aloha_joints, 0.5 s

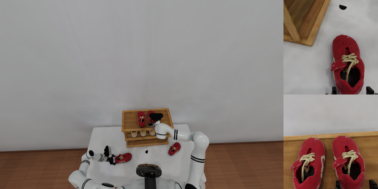R joints 111 54 -155 -93 88 72 -275, 470 -89 431, 64 1 -76, 1 -100 -1, 61. L joints -21 -77 120 53 -106 -61 96, 319 292 52, 13 -48 -87, -97 -26 0, 61. Camera -85 46 1366, 70 -4 -72, -6 -100 -1
[-0.374, -1.348, 2.100, 0.933, -1.852, -1.073, 1.674, 0.99, 1.938, 0.947, -2.707, -1.627, 1.533, 1.249, -4.800, 0.99]

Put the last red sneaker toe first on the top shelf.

[-0.388, -1.367, 2.117, 0.963, -1.830, -1.043, 1.626, 0.35, 2.032, 0.930, -2.714, -1.873, 1.583, 1.382, -4.456, 1.00]
